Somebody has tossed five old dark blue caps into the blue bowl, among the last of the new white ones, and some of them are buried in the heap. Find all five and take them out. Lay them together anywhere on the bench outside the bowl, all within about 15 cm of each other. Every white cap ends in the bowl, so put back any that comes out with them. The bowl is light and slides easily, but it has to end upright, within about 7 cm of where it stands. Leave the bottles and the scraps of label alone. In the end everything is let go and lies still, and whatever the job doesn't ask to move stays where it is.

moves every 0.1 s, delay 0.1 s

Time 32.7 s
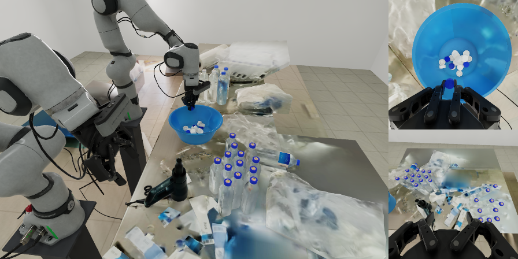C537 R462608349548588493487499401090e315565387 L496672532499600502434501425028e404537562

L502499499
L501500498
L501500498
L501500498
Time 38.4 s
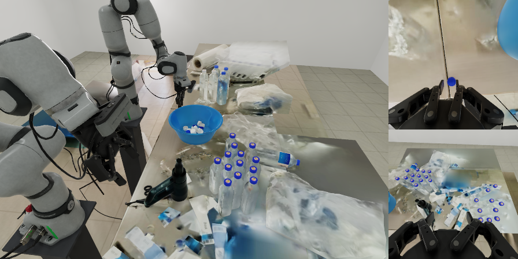C537 R462608349548588493487499401090e315565387 L478696583498600500476500403037e410538570

L496420476500491498500
L497432459500491498500
L498455447500492498500
L499474441499492499500
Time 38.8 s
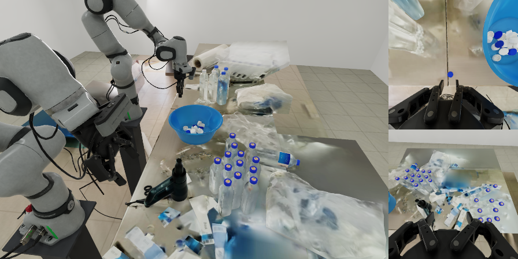C537 R462608349548588493487499401090e315565387 L479674578499600502485502401037e385538566

L499488442498492500500
L499495444497493501500
L500497445497493501500
L501497446497493502500
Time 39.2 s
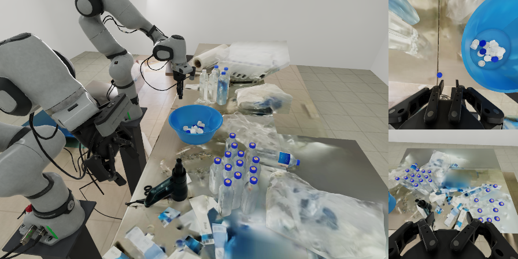C537 R462608349548588493487499401090e315565387 L480670563501600503493503400037e379539564

L502497445497492502500
L503499445497492502500
L503500444497493503500
L504501444497493503500
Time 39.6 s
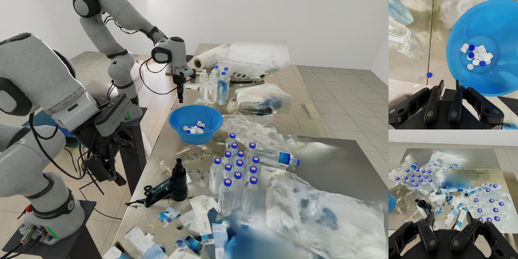C537 R462608349548588493487499401090e315565387 L482669549503600503500503400037e380539563

L504502443497493503500
L504503443497492504500
L504509444496492503500
L504515445496492503500
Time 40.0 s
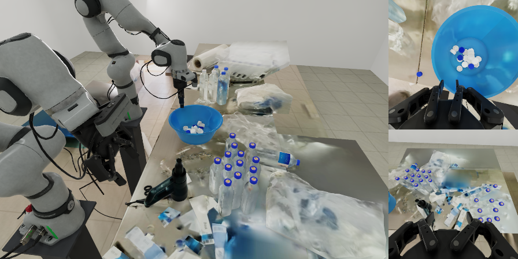C537 R462608349548588493487499401090e315565387 L483669534503600503507503400037e385538561

L504520447496493503500
L503528453496493503500
L502531460496493504500
L501532468497494504500
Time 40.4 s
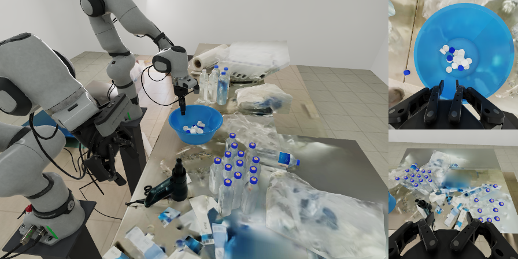C537 R462608349548588493487499401090e315565387 L485674521502600502513502401037e395538559

L501528476498495503500
L502520484499497502500
L502516489
L502513492
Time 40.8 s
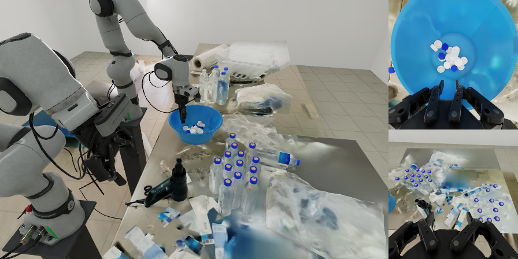C537 R462608349548588493487499401090e315565387 L484682515500600500518500402037e405538557

L502511494
L502511495
L502511495
L502511495
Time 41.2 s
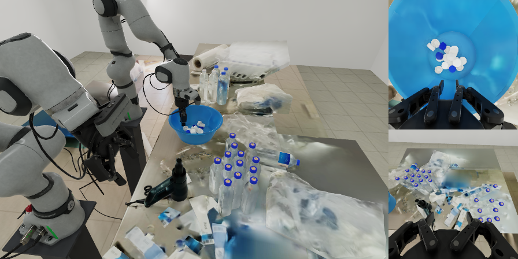C537 R462608349548588493487499401090e315565387 L485685513500600501519500402037e410539556

L502511495
L502509496
L502506497
L502504498
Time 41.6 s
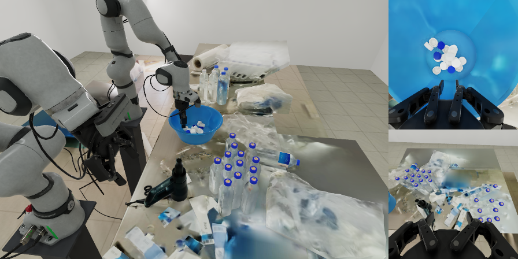C537 R462608349548588493487499401090e315565387 L485688512500600501519501402037e413539556

L502502498
L502501499
hold
hold
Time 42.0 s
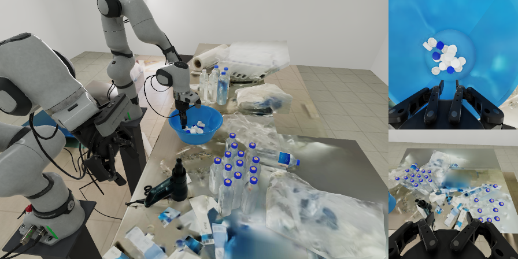C537 R462608349548588493487499401090e315565387 L485688512500600500519500402037e414539556

hold
hold
hold
hold
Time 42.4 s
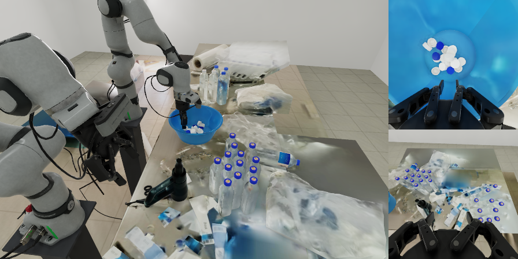C537 R462608349548588493487499401090e315565387 L485688512500600500519500402037e415539555

hold
L499502500
L499505501
L500507501
L500509501
L501510501
L501510501
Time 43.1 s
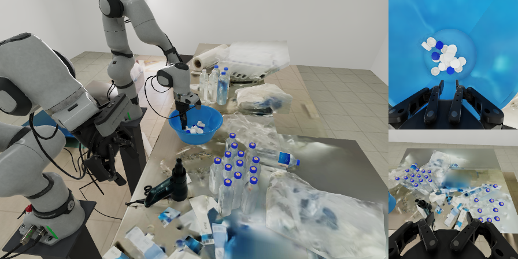C537 R462608349548588493487499401090e315565387 L485690512499600501518501402037e416540555

L501510501
L501510501
L501509501
L502509502
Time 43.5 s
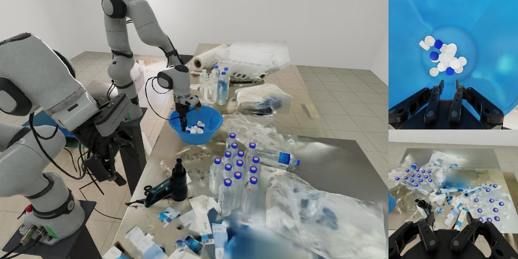C537 R462608349548588493487499401090e315565387 L485693512499600501518501402037e419541555

L502509502
L502509503
L502509503
L502510503
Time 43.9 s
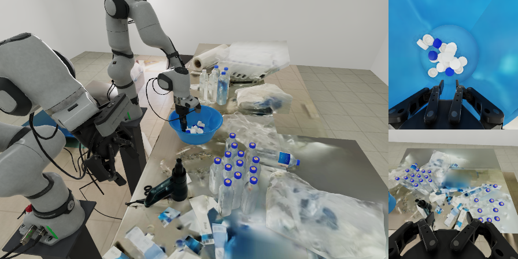C537 R462608349548588493487499401090e315565387 L485695512499600501518501402037e422541555

L503509502
L502510502
L502510501
L502509501
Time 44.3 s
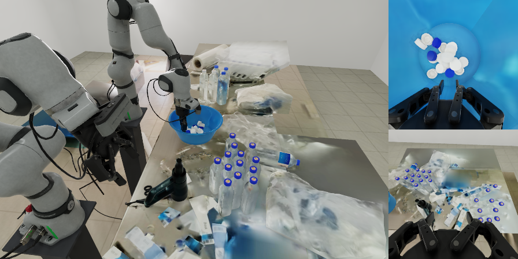C537 R462608349548588493487499401090e315565387 L485698512499600501518501402037e425542555

L502506501
L502503501
L501501501
hold
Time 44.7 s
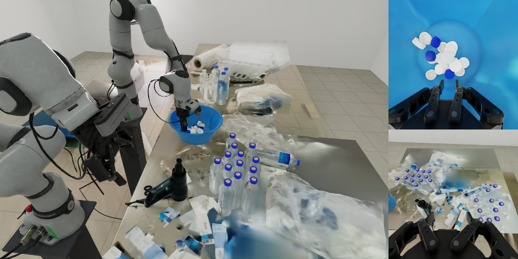C537 R462608349548588493487499401090e315565387 L485699512499600500518500402037e427543555

L504500502
L506500502
L507500502
L508500501
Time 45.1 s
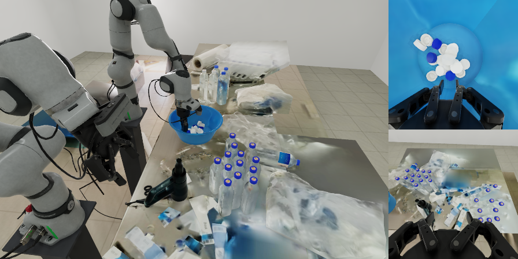C537 R462608349548588493487499401090e315565387 L486699513500600500519500402037e428543556

L508501500
L507501500
L507501500
L508501501
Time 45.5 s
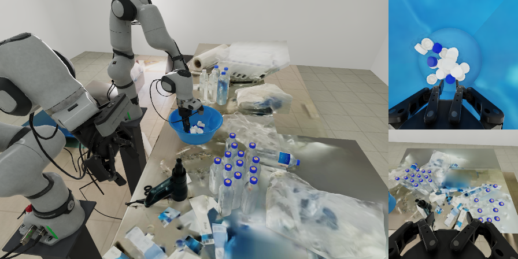C537 R462608349548588493487499401090e315565387 L489699513500600500519500402037e429544556

L507501501
L505501502
L502501501
hold
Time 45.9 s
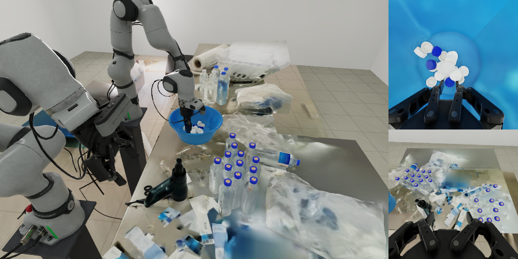C537 R462608349548588493487499401090e315565387 L491699513501600500520499402037e430544556

hold
L499500502
L498500502
hold
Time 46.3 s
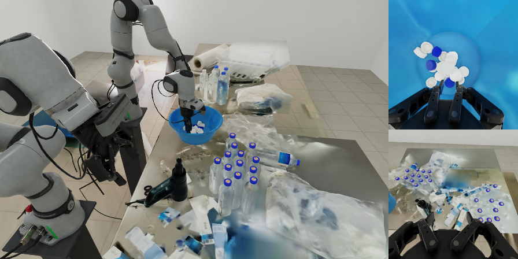C537 R462608349548588493487499401090e315565387 L491700513500600500520500402037e430544556

hold
hold
hold
hold
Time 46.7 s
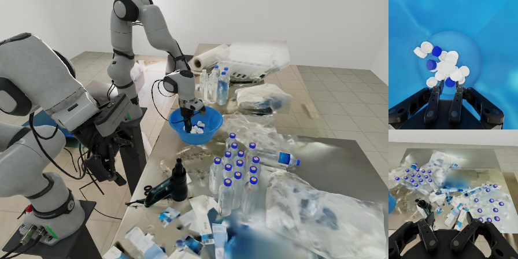C537 R462608349548588493487499401090e315565387 L491700513500600500519501402037e430544556

hold
L500499500500499500462
L500499500500499500462
L500499500499499500462
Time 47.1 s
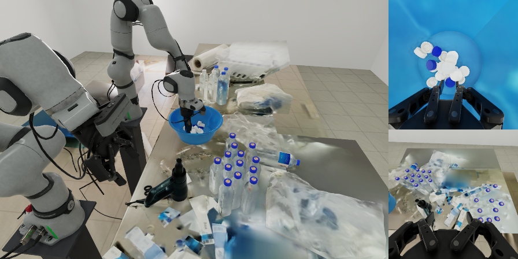C537 R462608349548588493487499401090e315565387 L491700513500600501518501402032e430544556

L500499500499499500473
L500499500499499500473
L500499500499499500473
hold
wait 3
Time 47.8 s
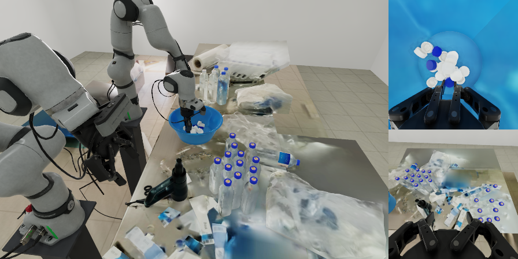C537 R462608349548588493487499401090e315565387 L491700513499600500519500402027e430544556

L500490500
L500481500
L500466501500504500490
L499453503501507499490
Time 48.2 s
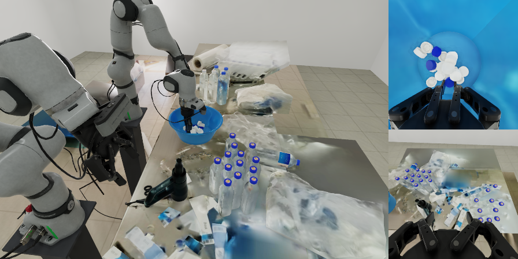C537 R462608349548588493487499401090e315565387 L491698513499600498519499402027e428544556

L501448510502514499490
L502448517503519498490
L503454526502523498490
L504462531502524499490
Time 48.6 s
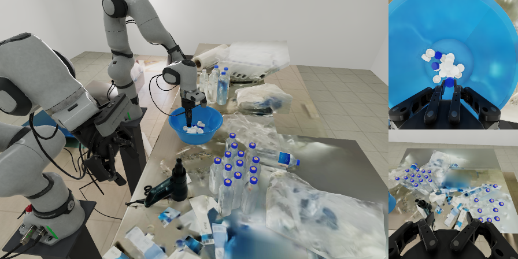C537 R462608349548588493487499401090e315565387 L493686514499600498505499400027e417540557

L505470534502523499490
L504478534502520499490
L502483530501517500490
L499489521501511500490
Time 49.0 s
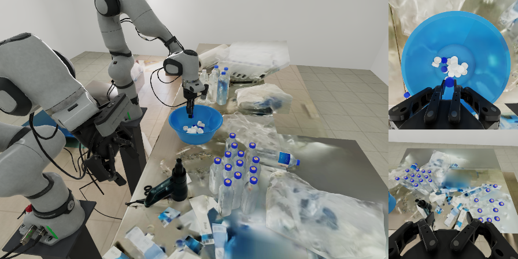C537 R462608349548588493487499401090e315565387 L496677522500600499481499402027e409538558

L497490518501509500490
L497491516501508500490
L497491516501507500490
L497491516501506500490
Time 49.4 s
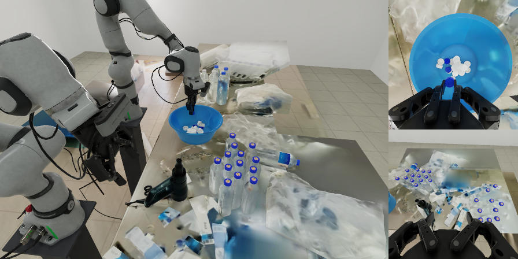C537 R462608349548588493487499401090e315565387 L497675526499600499470499405027e407538559

L497491515501506500490
L497491515502506500490
L497491514502506500490
L497491513501504500490
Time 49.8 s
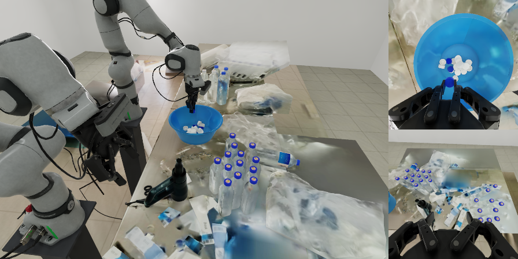C537 R462608349548588493487499401090e315565387 L498673529499600499464499407027e406538559

L497493511
L497494509
L496495507
L495496506
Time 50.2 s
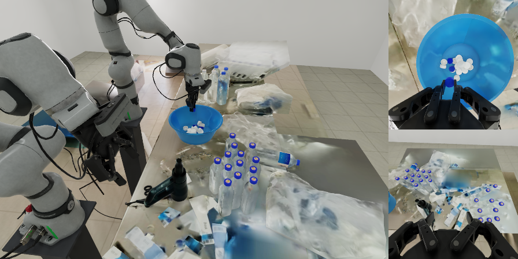C537 R462608349548588493487499401090e315565387 L498672530500600499461499408027e405538560

L495496506
L495496506
L496496506
L497497505
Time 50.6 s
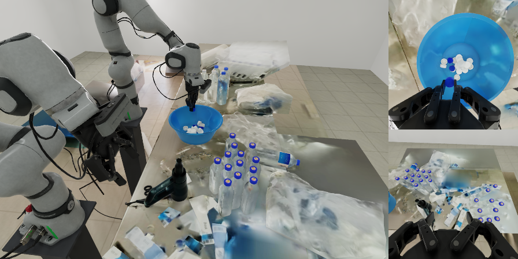C537 R462608349548588493487499401090e315565387 L498672531499600499461499408027e405538560

L497499504
L498500502
hold
hold
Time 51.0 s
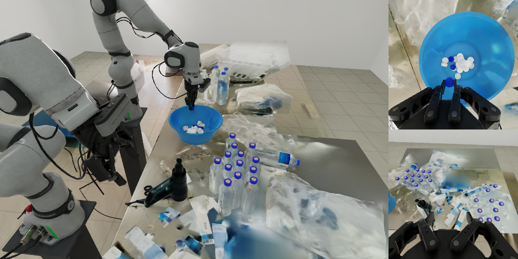C537 R462608349548588493487499401090e315565387 L497671532499600500461500408027e403537560

hold
L501501499
L501501499
L501501499
L501501499
L501501499
L501501499
L501501499
L501501499
L501501499
L501501499
L501501499
L501501499
L501500510500503500490
L501498522500506500490
L499497536500508500490
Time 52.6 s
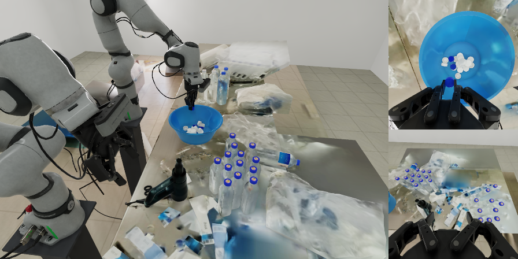C537 R462608349548588493487499401090e315565387 L497671533499600500460499409027e403537560

L497496547501509500490
L494494550501510499490
L491493551501510499490
L489492552502511499490
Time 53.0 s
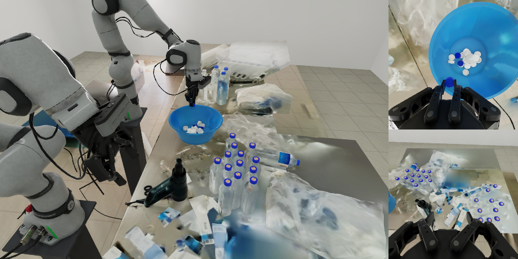C537 R462608349548588493487499401090e315565387 L498671545498600498451498413027e402537562

L488492552502511499490
L489493539503508499490
L488494540503509499490
L487495542504510499490
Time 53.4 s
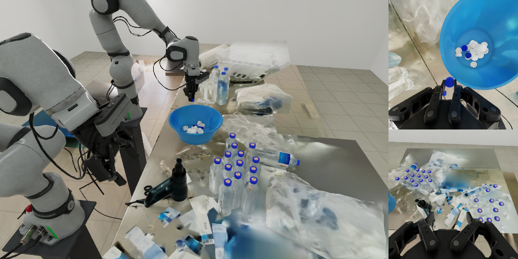C537 R462608349548588493487499401090e315565387 L496671557499600497443497418027e399537564

L486495549504511499490
L488495540504508499490
L487497542504509499490
L487499543504510500490
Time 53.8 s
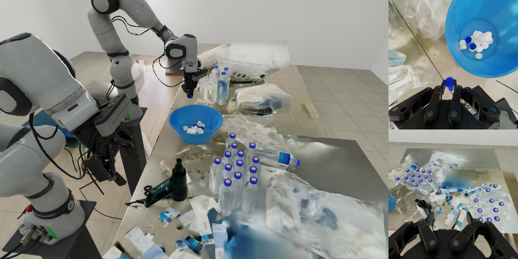C537 R462608349548588493487499401090e315565387 L494670568499600497436497423027e396537565

L486501549504512500490
L487512547504512499490
L488523543503512499490
L490531536503512499490
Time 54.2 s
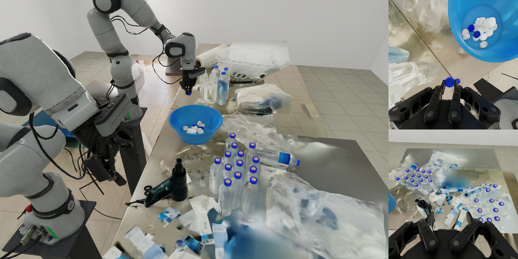C537 R462608349548588493487499401090e315565387 L492672580500600497428498430027e396537567

L493542525503512500490
L497549517504513501490
L499549511504512502490
L500551507503509502490
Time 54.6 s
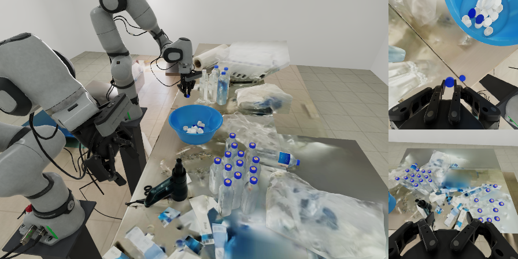C537 R462608349548588493487499401090e315565387 L489682587502600498421500438027e402537569

L501551506503506502490
L501547504502504502490
L501543503502503502490
L502534502
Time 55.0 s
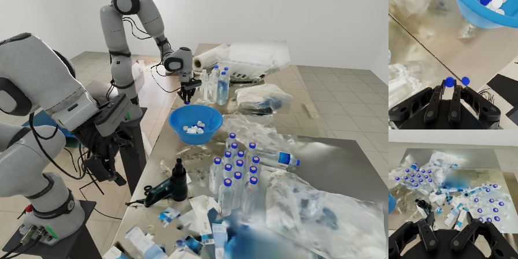C537 R462608349548588493487499401090e315565387 L489695588501600499418500443027e416539571

L504526501
L506517500
L506511500
L506506499500501500514
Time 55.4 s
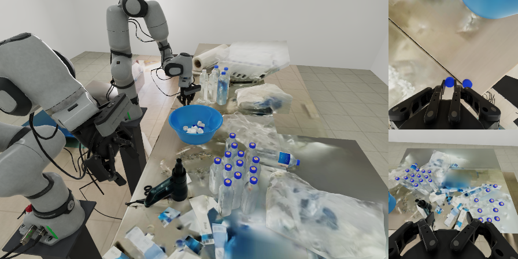C537 R462608349548588493487499401090e315565387 L488702589500600500418500443027e425542572

L506504499500501500514
L506503499500501500514
L506503499500500500510
L505504498
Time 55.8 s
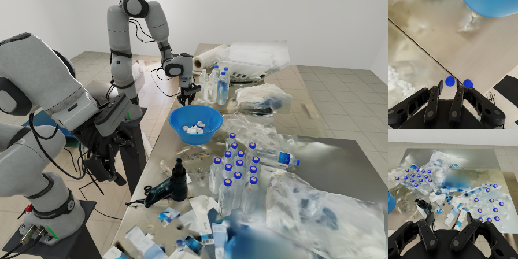C537 R462608349548588493487499401090e315565387 L488702589500600500417500444041e426542572

L503504498
L502503498
L501502498
hold
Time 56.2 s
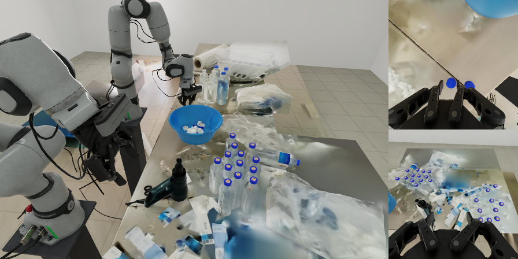C537 R462608349548588493487499401090e315565387 L489703588499600500417499444041e427543572

hold
hold
L499487500
L499476500
L499455500500504500500
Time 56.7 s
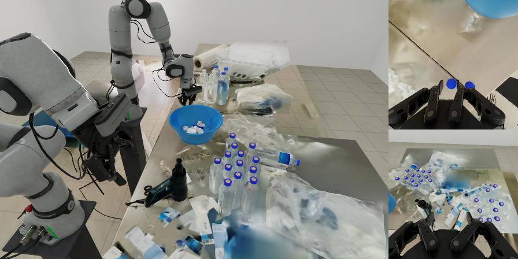C537 R462608349548588493487499401090e315565387 L490703588500600500417500444041e427542572

L497435500500507500500
L496420497501511500500
L494412495501513499500
L494420480502515499500
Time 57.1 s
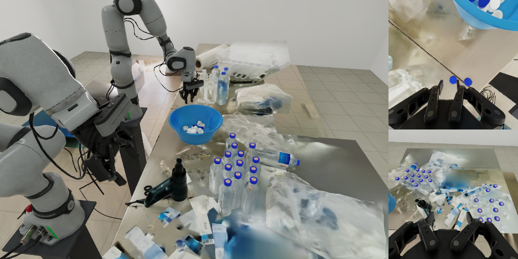C537 R462608349548588493487499401090e315565387 L492690587499600498414498448041e415539571

L496432466502516499500
L498456458503515500500
L500475455503513501500
L502488457503511501500
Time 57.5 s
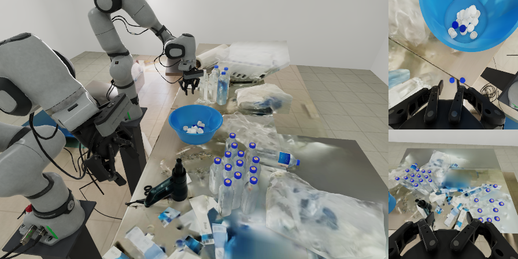C537 R462608349548588493487499401090e315565387 L494671576501600498408500462041e397537568

L503495459503509502500
L505496458502508502500
L506497458502507502500
L508498457501507502500
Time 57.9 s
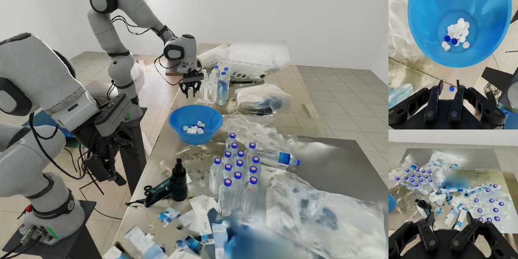C537 R462608349548588493487499401090e315565387 L495670562502600499404502474041e396537567

L509499456501507503500
L509500456501507503500
L510505457502506503500
L510509457502506503500
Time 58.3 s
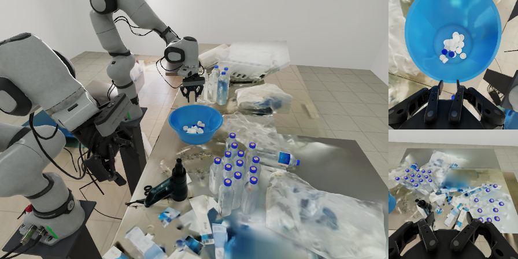C537 R462608349548588493487499401090e315565387 L498669548502600499401502483041e399537565

L510512458502506503500
L510521466501506502500
L509527474501506501500
L508530483501505501500
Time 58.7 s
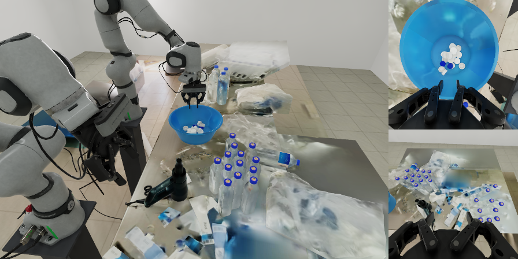C537 R462608349548588493487499401090e315565387 L500673535501600499400500492041e407538562

L507528489501504501500
L506518495502503501500
L506514499
L505511501
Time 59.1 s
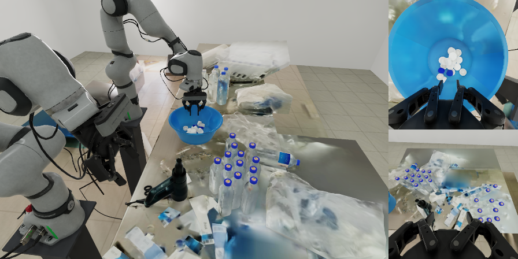C537 R462608349548588493487499401090e315565387 L501681530499600498400499496041e415539560

L505510503
L504510504
L504510504
L504510504502502499500
